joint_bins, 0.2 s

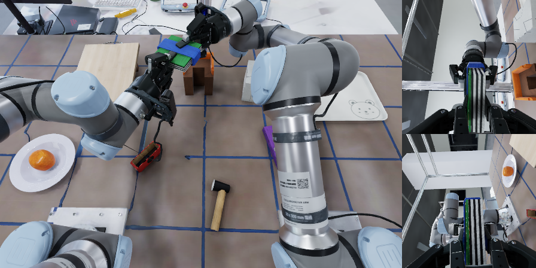R joints 99 -30 55 -207 34 91, 510 68 321, -69 73 0, 0 0 -100, 30. L joints -98 -76 -130 -153 -72 268, 470 90 321, 90 -44 0, -1 -2 -100, 21. Camera 4 -2 725, 49 2 -87, 2 -100 -1

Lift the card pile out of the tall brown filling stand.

128 128 128 128 128 128 194 128 128 128 128 128 128 0
